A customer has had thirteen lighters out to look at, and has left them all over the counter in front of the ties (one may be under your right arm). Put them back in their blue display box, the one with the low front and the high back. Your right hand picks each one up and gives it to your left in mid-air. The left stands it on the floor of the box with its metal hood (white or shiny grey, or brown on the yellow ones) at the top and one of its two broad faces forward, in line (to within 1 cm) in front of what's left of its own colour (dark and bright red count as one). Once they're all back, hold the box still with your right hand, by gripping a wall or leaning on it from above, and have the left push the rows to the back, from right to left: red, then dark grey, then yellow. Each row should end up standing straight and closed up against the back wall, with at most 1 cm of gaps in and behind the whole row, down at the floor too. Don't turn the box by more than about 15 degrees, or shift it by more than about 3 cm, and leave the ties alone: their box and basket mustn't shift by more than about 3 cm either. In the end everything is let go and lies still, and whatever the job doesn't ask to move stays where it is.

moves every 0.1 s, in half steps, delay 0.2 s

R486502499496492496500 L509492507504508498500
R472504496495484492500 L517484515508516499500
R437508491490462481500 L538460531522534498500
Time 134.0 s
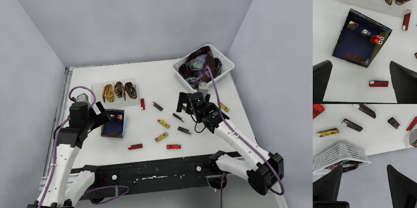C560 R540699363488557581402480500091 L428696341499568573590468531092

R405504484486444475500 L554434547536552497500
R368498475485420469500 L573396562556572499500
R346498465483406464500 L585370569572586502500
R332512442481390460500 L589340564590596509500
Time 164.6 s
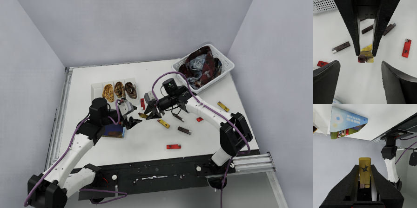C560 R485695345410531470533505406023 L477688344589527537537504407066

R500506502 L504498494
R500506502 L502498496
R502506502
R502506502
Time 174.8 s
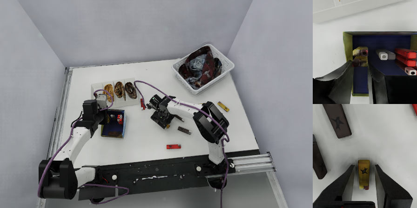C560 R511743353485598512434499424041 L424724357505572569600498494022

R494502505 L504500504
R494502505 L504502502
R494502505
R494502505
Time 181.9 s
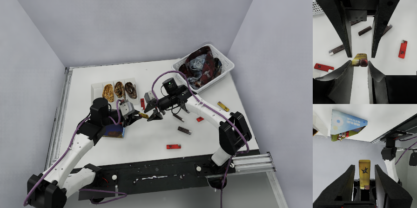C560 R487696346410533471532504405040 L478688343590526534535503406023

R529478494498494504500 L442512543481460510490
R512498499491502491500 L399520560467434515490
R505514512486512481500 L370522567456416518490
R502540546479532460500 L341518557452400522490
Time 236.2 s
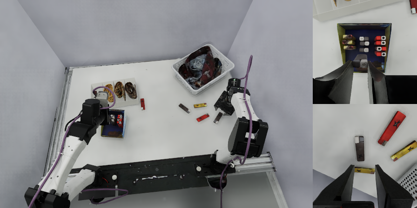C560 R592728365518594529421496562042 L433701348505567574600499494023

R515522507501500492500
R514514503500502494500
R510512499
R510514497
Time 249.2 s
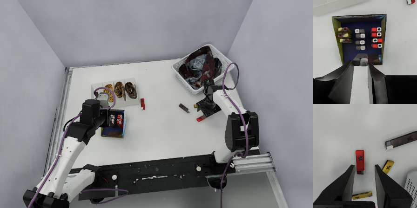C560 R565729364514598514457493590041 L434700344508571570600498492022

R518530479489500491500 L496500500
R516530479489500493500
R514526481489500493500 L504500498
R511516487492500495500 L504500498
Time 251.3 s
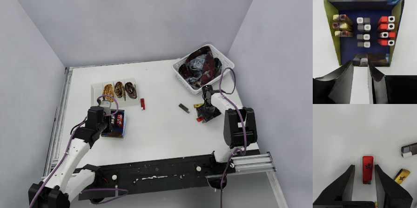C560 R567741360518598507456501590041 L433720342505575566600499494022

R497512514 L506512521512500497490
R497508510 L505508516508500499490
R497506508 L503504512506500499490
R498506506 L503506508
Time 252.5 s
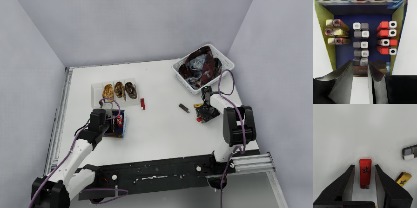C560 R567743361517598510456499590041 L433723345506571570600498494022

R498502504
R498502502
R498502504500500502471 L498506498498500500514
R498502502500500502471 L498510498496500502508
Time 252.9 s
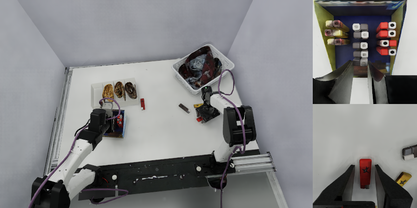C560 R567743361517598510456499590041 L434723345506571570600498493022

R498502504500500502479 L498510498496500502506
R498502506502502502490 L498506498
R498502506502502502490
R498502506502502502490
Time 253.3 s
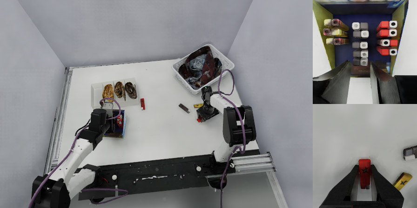C560 R567743361517598509456500590023 L434724345506572569600498494030

R497482508 L500484502506500499500
R497464508 L500466502514500497500
R494424505502496504490 L500440504525500494500
R488386503501492506490 L500420504533500493500
R476372494503478512490 L500434502527500494500
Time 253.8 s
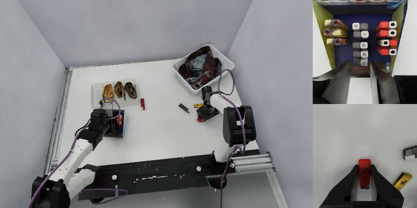C560 R567742361517598508456500590023 L434721345507569572600497493030

R467372481505466516490 L500456500516500495500
R455392464502446522490 L498482500506500499500
R443410457502434526490 L498492500
R429414460507418531490
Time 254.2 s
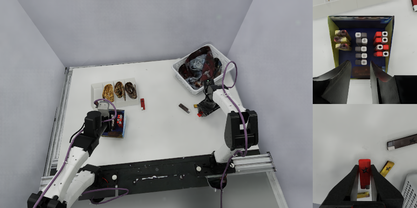C560 R565727363511598513447495585023 L434713346509559580600495493030

R419412463513406535490
R410404468525394540490 L500496500
R406400470533386543490
R398400471543378544490
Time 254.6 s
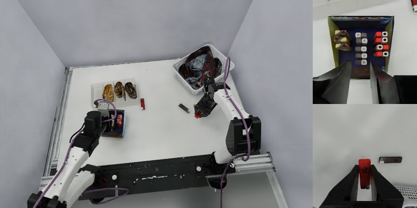C560 R556719359492598516421484559023 L434713346509559580600495493030

R392400473548374546490
R383404478558370547490
R379408484564370550490
R370414493574370554490 L506494500502504500500
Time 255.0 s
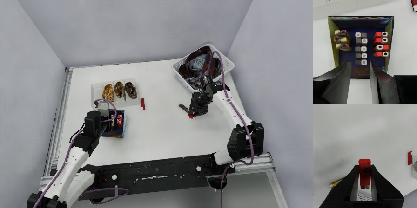C560 R543711355464592518407463505023 L434713346509559580600495493030

R363414501579372559490 L510492501502506498500
R355418502585376561490 L540476505504528496500
R351422504587380563490 L565460509509546493500
R348430497585386565490 L604432509517576489536
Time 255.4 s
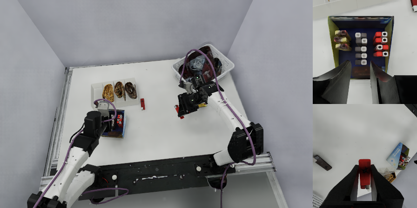C560 R526705353437577512432453444023 L434713346510559580599495492030

R350438493581392567490 L630408507523596486536
R359440486577402567490 L647388494533612485527
R365440479571408566490 L654376481542622481500
R382442474563420561490 L644374464548620482500
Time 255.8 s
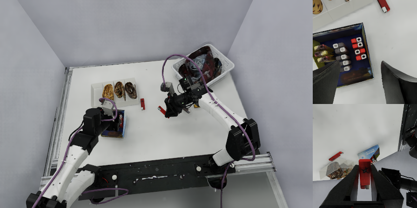C560 R506703352419558496481466408023 L448704347541553574590490457066

R394448469555428559490 L631376451552616480500
R414448471546442552490 L608396455548596482500
R430448472538452545490 L594418462541580485500
R452452476527466536490 L578458480529554488500
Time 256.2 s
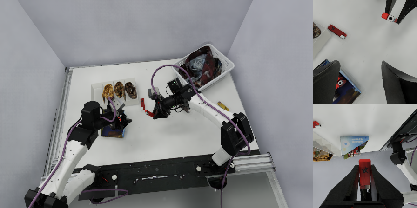C560 R491702348412543479517489402023 L465690344578536551556494417066

R469456481518476528490 L566484498521534492500
R481462484510482521490 L550496506516518495500
R487466485507486517490 L537502511512510497500
R489468483503488514490 L521504510508504497500
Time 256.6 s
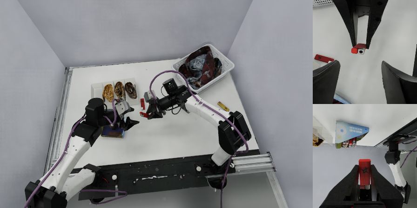C560 R486700348411537475527501404023 L476686342589528536537501407066

R489470483503488514490 L509508509
R491472485503490512490 L503512506
R493476487501492510490 L502512504
R497482492501496506490 L502512504
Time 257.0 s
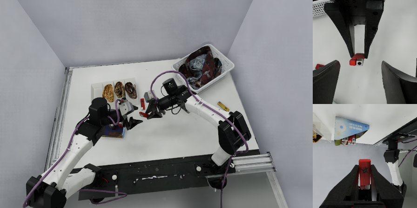C560 R485698347410534472531503405023 L478686343590525535535504406066

R498486496 L502512502
R500488498 L500512502
R502490500 L500510502
R502492500 L500506502
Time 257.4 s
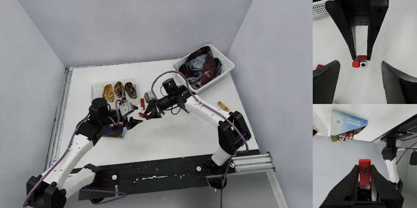C560 R485697345410532470533503406023 L478686343590525535535504406066

R502494500
hold
hold
R502504502
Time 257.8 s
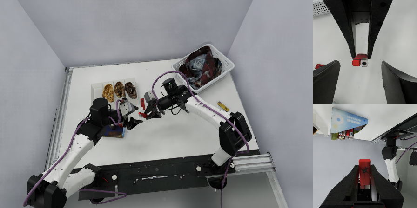C560 R485695345410531470533505406023 L478687343590525535535504406066

R502504502
R500504502
R500504502
R500504502
R500504502
R500504502
R500504502
R500504502
R500502502
hold
L500500498500500500460
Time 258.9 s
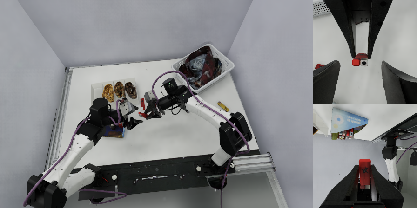C560 R485696345410532471532505406023 L478687343590525535535504406066

L500500498500500500460
L500500498500500500460
L500498500500500500484
L500498500500500500489
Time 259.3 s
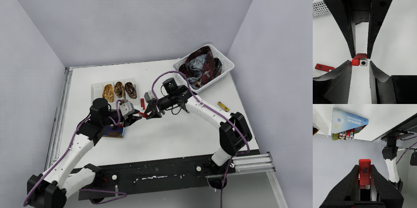C560 R485696345410532471532505405023 L478687343590525535535504407024

L500498498500500500490
L500498498500500500491
L500498498500500500491
R500502500500498500519
R500502500500498500519
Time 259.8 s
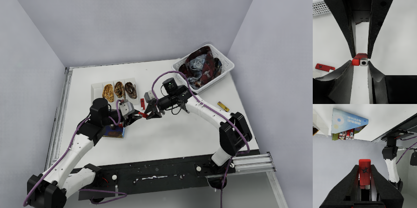C560 R485696345410532471532505405023 L478687343590525535535504407022

R500500500500498500516
hold
hold
hold
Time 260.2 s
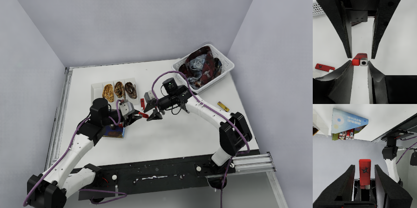C560 R485696345410532471532504405040 L478687343590525535535504407022

hold
R512500505
R523496510
R543488518498502498500 L498500502498498502490
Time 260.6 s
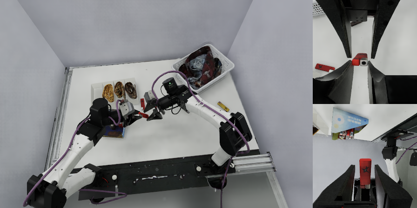C560 R485695345410532470533505406040 L478687343590525535535504407022

R560480527498504498500 L496502504496496502490
R577480541498512496500 L485510513483478507490
R584484547499518492500 L472514522473462510490
R600490556499526486500 L447522530460438517490
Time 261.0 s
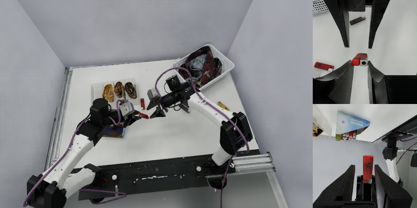C560 R492693350410534474530506405040 L478688343589528536537502407022

R611490563500534482500 L427520534452418520490
R635492571500542476500 L401518530450400524490
R652498573499548470500 L380522520450390528490
R673504567497552464500 L365522507455386530490
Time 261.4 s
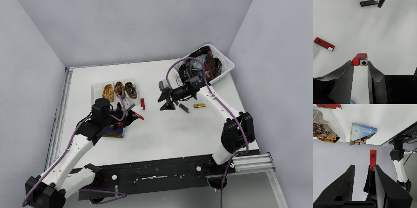C560 R507692362409539488514503401040 L470693345571545554564489424022

R684508558495554459500 L356522496461386533490
R693522542490554457500 L366526491473400532490
R698530531484554454500 L378528490484414529490
R697546518480554454500 L412532497492440521490
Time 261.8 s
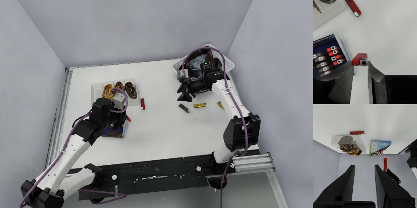C560 R533692375416553513486502401040 L454696344531566568594489467022

R693558514474552454500 L441532505499460514490
R684578507470550455500 L467528507499478508490
R678586507467550457500 L479524506500486506490
R668590502469548459500 L489508511504492502490
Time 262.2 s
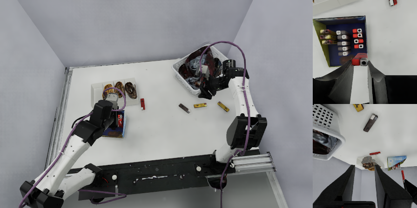C560 R562697380435570529459499409040 L445701343509571570599497490022

R663588500471548461500 L493504511504494502490
R647584496475546464500 L495502512504494502490
R637584497477544466500 L497500512504496500490
R617582498480540470500 L495500512504496500490
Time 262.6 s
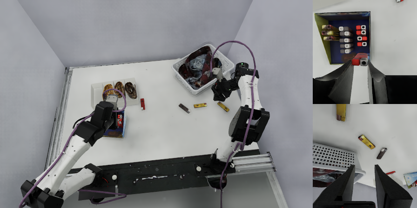C560 R585710381454584530440496420040 L444702342508572569600498491022

R601586494482536474500 L497500512
R577590490486530481500 L497502508
R557594489487524485500 L498502506
R537584489491518489500 L498502504
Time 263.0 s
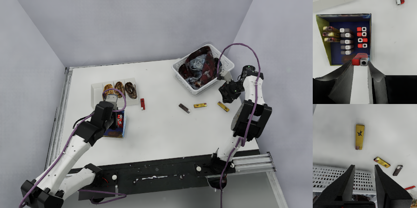C560 R600720382469590530428499431040 L444701343507570571600498492022

R525574490495512492500
R517550491497510494500
R515532491496508496500
R513522491496508498500
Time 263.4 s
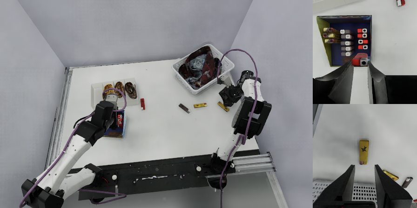C560 R603729381473592529425499434040 L444702344506570571600498493022

R511520487494508498500
R511518485494508498500
R509518485494508498500
R509518485494508500500
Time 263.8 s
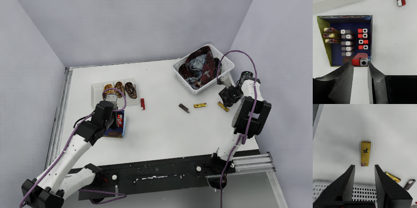C560 R603730382474592530425501434040 L444702344506570571600498493022

R505514486496506500500
R503508492
hold
hold
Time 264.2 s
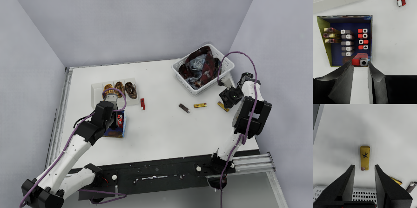C560 R604732380476593528423499437040 L444702344506570571600498493023

R500494502
R498494502
R498494502
R498494502
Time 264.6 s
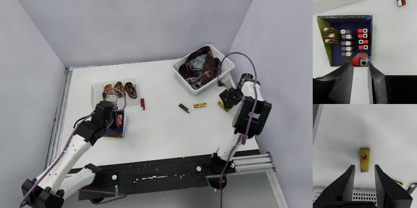C560 R604733380476593528422499437040 L444702344506570571600498493023

R498496502
R498494502
R498496502
R498496502
R498496502
R500496502
R500496502
R500496502
R500496502
R500496502
R500502502 L502516502
R500508502 L502530504
R500522502 L503562506
R500538502 L503592508
R500550500 L503606506
R500556500 L503602510
R500554502 L507576515506500497490
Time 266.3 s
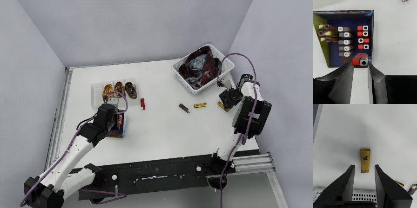C560 R604735380476593529422500437040 L443713343505573569600499493023

R500552502 L509552517508500497490
R498544500 L511530517508500495490
R498536498 L509520515508500497490
R498530498 L505516508
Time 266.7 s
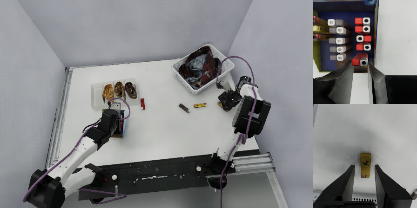C560 R605739381477592531422502437040 L443723344505572569600499494023

R498528496494500503500 L504514504
R497528494494500503500 L502514500
R497528492494500503500 L500516498
R497524494494498501500 L498514496
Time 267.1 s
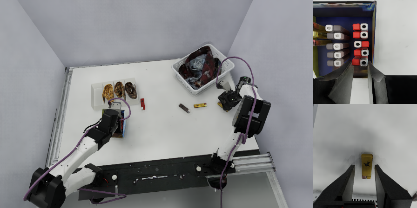C560 R605740381477592531422502437040 L444723345506570571600498494023

R498514496 L500508498
R498506498
hold
hold
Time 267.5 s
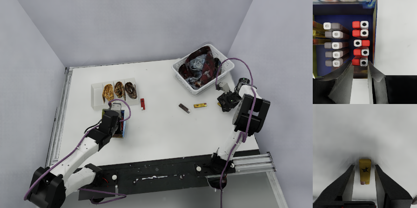C560 R605742380476593529422500437040 L444725345506571571600498494023

hold
hold
R500500500500500500471 L498506498498500502514
R500500500500500500471 L498512498496500502508
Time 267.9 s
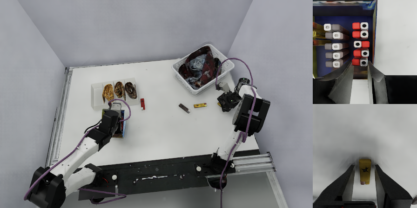C560 R605742380476593529422500437040 L444724345506570571600498494023

R500500500500500500479 L498510498496500502506
R500500498500500500490 L498508498
R500500498500500500490
R500500498500500500490
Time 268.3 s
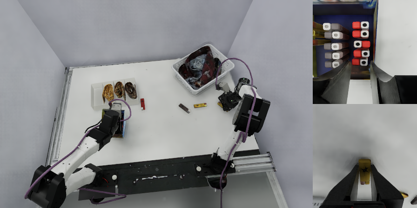C560 R605742380476593529422500437023 L444726345505571570600499494030

R500482500 L502484500504502496500
R500462500 L502468502511502493500
R496422500500498502490 L504442502521502490500
R492382497502496504490 L504422502527502484500
R480356498507490507490 L504434500523502488500
R464348493513484511490 L502458498515502491500
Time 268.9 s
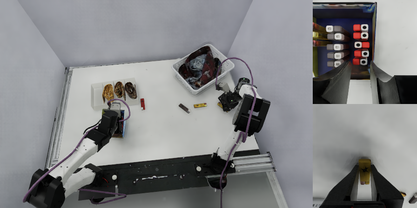C560 R604739379475593526423497436023 L444720345508565576600495494030

R441360483514478519490 L502484498
R425376480516474523490 L502496498
R405384480520468530490 L502498498
R391382483523464532490 L502498498
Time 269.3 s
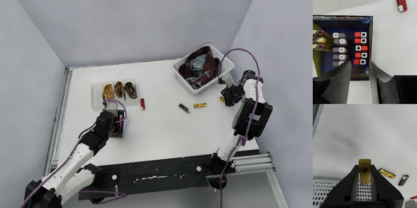C560 R600722379469590529428497431023 L444715346510560580600493493030

R375374488529460535490 L502498498
R364368491533458537490 L502498498
R350372491535456539490 L502498498
R342378491535456541490
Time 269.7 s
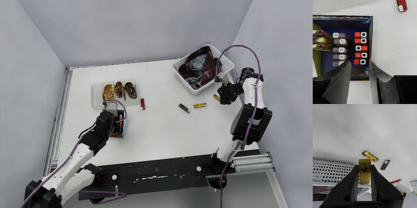C560 R586711377452583529442495419023 L444715346510560580600493493030

R330392490533456543490 L508494499500506498500
R322402491532456545490 L514492501500510496500
R308416488528454547490 L536480505503528490500
R300430487526452548490 L553466508507544487500
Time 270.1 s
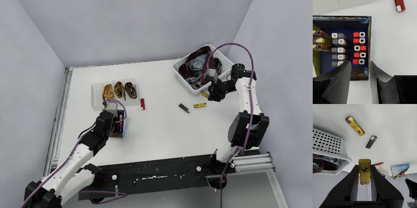C560 R562699376433570525463498407023 L445714345512560579599491492030

R294448473518452550490 L575438510516564481536
R290458462514452549490 L595414510526580478536
R296464445510452549490 L606384505538594475527
R303462435508452547490 L610362499549604472500
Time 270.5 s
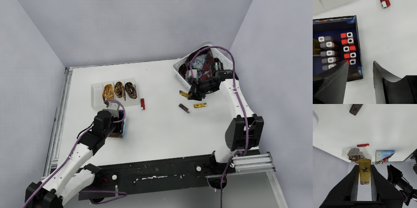C560 R532696372417554509489500401023 L451713345532558575595484471064

R320460423506456545490 L602352484556606473500
R334460416502456542490 L593350472562606475500
R361466412499462538490 L580364460562598479500
R383466416497464534490 L566376455562588483500
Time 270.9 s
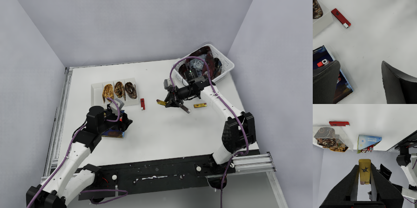C560 R503698359409540487514501401023 L462698345569539561571482432066

R415470435498472528490 L559408467549568486500
R436470448498478522490 L554436480539552489500
R462474473499488516490 L554466497527534492500
R479480484497492512490 L558482507520522496500
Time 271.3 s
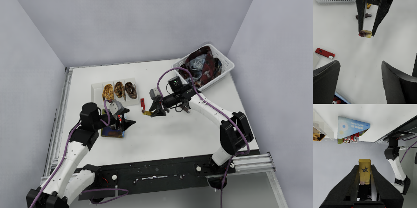C560 R488696348409530472530502405023 L469687342589521541543495410066

R491482493495496508490 L548486508514514497500
R495484494495496508490 L533490509512506497500
R495486494496496506490 L515486511510500499500
R495486494498496506490 L507490513506498499500
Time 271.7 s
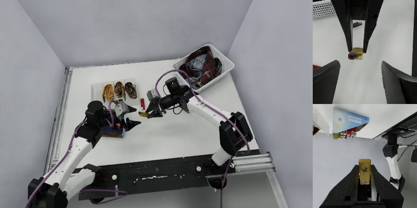C560 R486696347408528471531503405023 L477687341593518533533499406066

R497488494498496504490 L503496508
R496492496 L503498506
R498494498 L505498506
R498494500 L506498504
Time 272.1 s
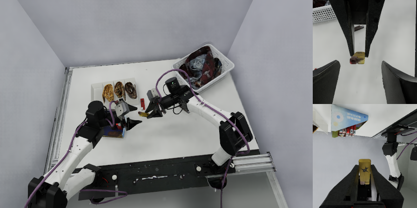C560 R486694346408525469533502405023 L477686342593516534534501406066

R498496500 L503498506
R498496502 L504496502
R498494502 L502494502
R498496502 L502492502
